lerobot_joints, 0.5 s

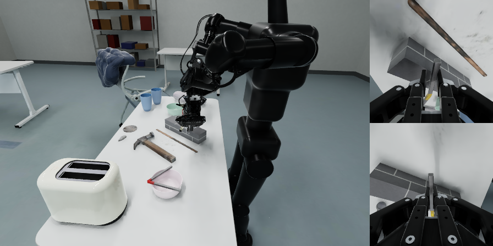R joints 98 -19 -43 90 -92 12 15, 329 -93 97, 7 37 -93, -98 18 0, 8. L joints -83 27 26 -88 -73 17 17, 336 78 91, 8 -46 -88, 99 13 2, 19. Camera 283 904 572, 8 -87 -48, -100 -10 0
{"right_j1.pos": 97.8, "right_j2.pos": -19.4, "right_j3.pos": -42.6, "right_j4.pos": 90.1, "right_j5.pos": -92.5, "right_j6.pos": 12.3, "right_j7.pos": 14.5, "right_grip.pos": 9, "left_j1.pos": -83.4, "left_j2.pos": 27.4, "left_j3.pos": 25.9, "left_j4.pos": -88.4, "left_j5.pos": -72.6, "left_j6.pos": 17.4, "left_j7.pos": 17.1, "left_grip.pos": 21}

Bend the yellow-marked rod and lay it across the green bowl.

{"right_j1.pos": 95.9, "right_j2.pos": -19.9, "right_j3.pos": -37.0, "right_j4.pos": 95.1, "right_j5.pos": -73.1, "right_j6.pos": 18.2, "right_j7.pos": -4.9, "right_grip.pos": 0, "left_j1.pos": -79.6, "left_j2.pos": 27.2, "left_j3.pos": 19.9, "left_j4.pos": -94.2, "left_j5.pos": -88.6, "left_j6.pos": 24.6, "left_j7.pos": -3.1, "left_grip.pos": 20}
